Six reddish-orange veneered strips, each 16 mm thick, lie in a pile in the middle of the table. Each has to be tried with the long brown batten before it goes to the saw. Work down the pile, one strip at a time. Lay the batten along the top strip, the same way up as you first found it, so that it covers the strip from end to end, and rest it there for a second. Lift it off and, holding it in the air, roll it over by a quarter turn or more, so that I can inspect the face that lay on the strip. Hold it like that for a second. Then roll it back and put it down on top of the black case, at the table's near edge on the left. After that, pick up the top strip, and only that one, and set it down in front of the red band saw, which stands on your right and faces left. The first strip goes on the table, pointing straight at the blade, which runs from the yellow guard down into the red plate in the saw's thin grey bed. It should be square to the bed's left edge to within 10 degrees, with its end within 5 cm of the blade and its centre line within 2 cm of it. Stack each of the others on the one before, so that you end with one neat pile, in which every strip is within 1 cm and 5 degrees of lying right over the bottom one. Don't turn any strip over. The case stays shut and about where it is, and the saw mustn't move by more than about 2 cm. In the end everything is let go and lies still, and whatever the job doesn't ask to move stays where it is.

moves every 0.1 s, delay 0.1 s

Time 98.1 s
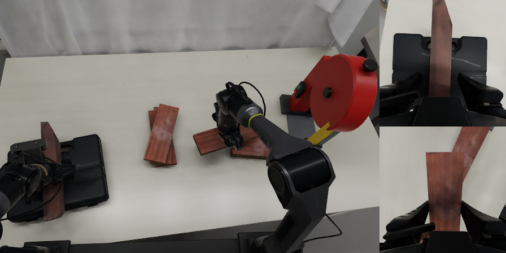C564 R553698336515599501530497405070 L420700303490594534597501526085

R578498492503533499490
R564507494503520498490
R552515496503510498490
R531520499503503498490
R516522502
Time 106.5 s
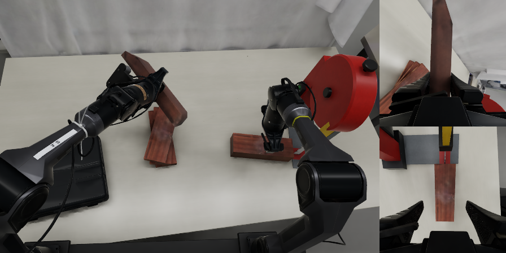C564 R582691334520598499494500400099 L491669362535565568555428541040

L471432512527492465490
L465428503529494466490
L461426496529494466490
L461428489528495469490
L463430484527496473490
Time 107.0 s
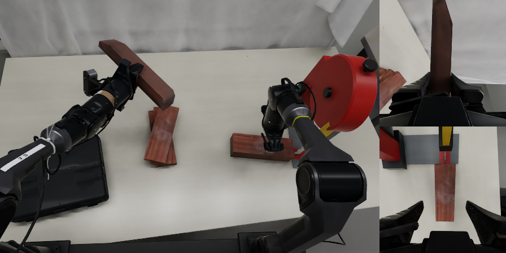C564 R582691334520598499494500400099 L478655364545524586515403520040

L467437482524497477490
L470443482521497481490
L477452485517498485490
L483459489514498489490
L489466493511498493490
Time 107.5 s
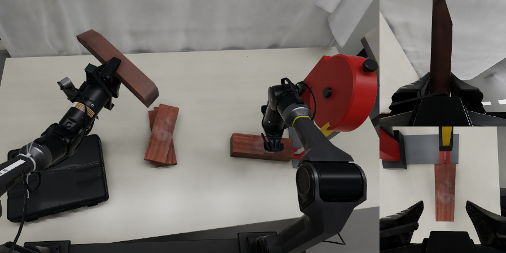C564 R582691334520598499494500400099 L467642357544494590490400499040

L492470496509498496490
L493472498508498497490
L494472498508498497490
L494472498507498497490
L494473498507498497490
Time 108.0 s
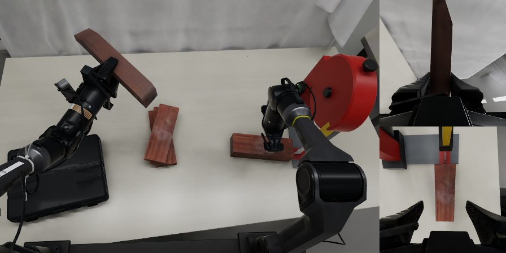C564 R582691334520598499494500400099 L467641356544491590488401496040

L495477499506498497490
L497483500505499498490
L498490501503499499490
L500496500
L500499500
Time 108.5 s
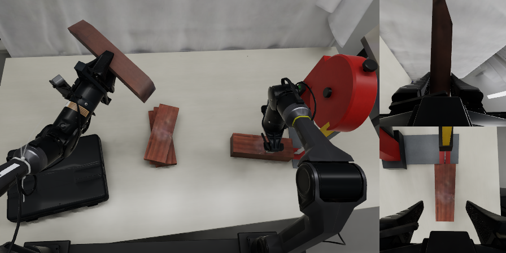C564 R582691334520598499494500400099 L465634356542484590485402490040

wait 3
L498504501499499503490
L495508502498498506490
L484521503492494512490
L474533504486491517490
L463549499478488521490
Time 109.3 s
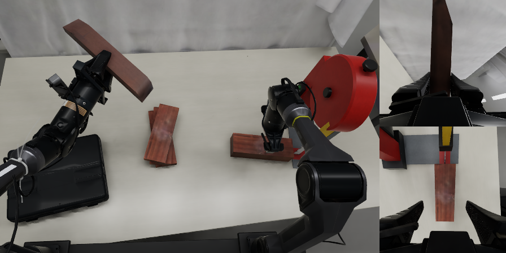C564 R582691334520598499494500400099 L462636356539489591492401492040

L454561494472487522490
R493499501 L450567485469488523490
R485499502500499499500 L449568478468489523490
R467499504500492499500 L451566467467492524490
R454498506500485499500 L453565459467494525490
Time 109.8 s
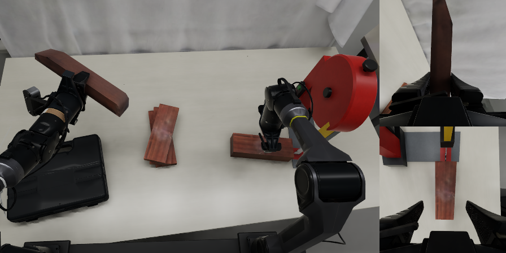C564 R579691334520598500497501400099 L444656351521532592519406529040

R444498507500476499500 L455562449467498525490
R441497509501470499500 L457559443466501525490
R440497510501466499500 L464554439467507525490
R439498512502464498500 L470549437468512524490
R439499512502463498500 L478542441472518524490
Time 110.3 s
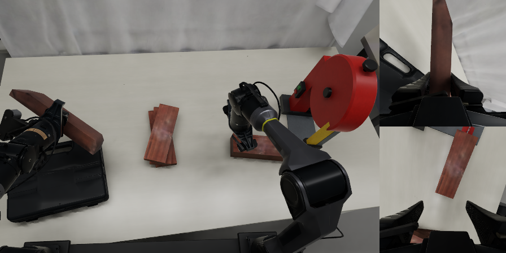C564 R554690335518598508534501406099 L427675330503571570546436562040

R438500513502463498500 L482536446475522523490
R438500513502463499500 L487530456479526522490
R438500513502463499500 L490527462482528522490
R438500513502463499500 L493526467484529521490
R438501513502463500500 L493526469485528520490
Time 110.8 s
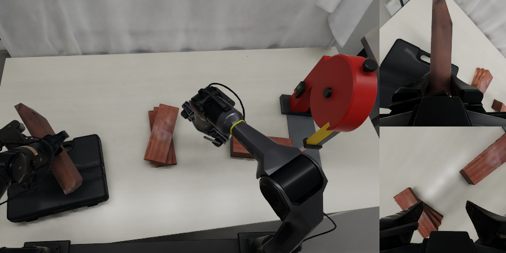C564 R528690337512598518577502436099 L422684314499587549580471553040

R441501511502467500500 L493528470485525518490
R444502510501470500500 L492530470485521516490
R451502508501478500500 L495533474487514513490
R456502507500484500500 L497535478489508511490
R469502505499492500500 L497532484491503507490
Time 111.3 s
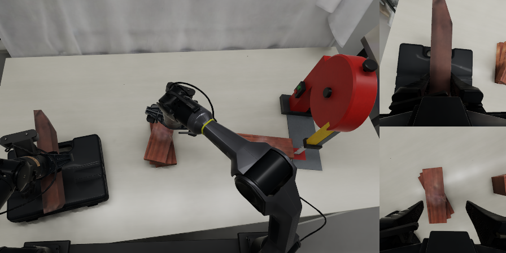C564 R504690341502597524596505474099 L421691306493592540596495528040

R479502503499496499500 L497527488493501504490
R490502501 L497522490494500502490
R496502500 L498520490494500502490
L498517489494499502490
L498514489494499502490
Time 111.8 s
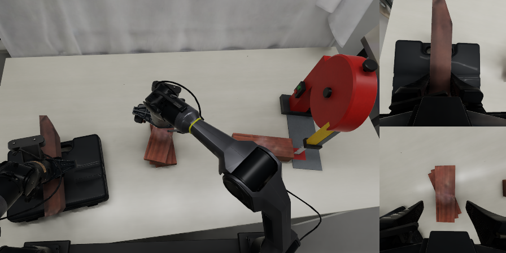C564 R497690341500597524598505480099 L421697306491592539597499526040

L497513489494499502490
L497513488493499501490
L497513488493500501490
L497513488493500502490
L498511489494500501490
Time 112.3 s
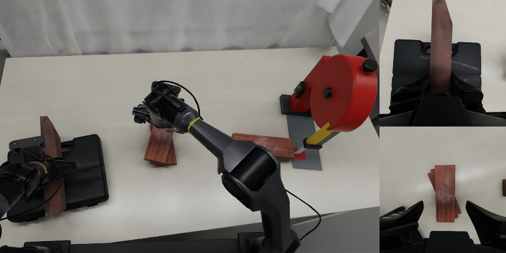C564 R497691341501597523598504480099 L421698305491592538597499525040

L498507492496499501490
L498505494497499501490
L498504494
L499504495
L499503495
